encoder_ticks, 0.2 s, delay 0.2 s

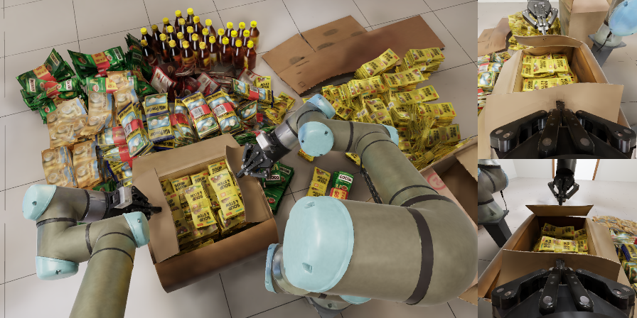R joints 52 -91 130 -94 -51 43, 390 -174 366, 5 77 -63, 100 -6 0, 0. L joints 74 -83 124 -132 -129 -89, 416 93 371, -18 -60 -78, -96 29 0, 0. Camera 89 12 1247, 36 -21 -91, -51 -86 0
2635,1010,3526,978,1466,2536,0,2886,1100,3463,550,581,1033,0

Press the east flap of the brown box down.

2664,1026,3550,915,1480,2569,0,2848,1118,3485,479,588,986,0
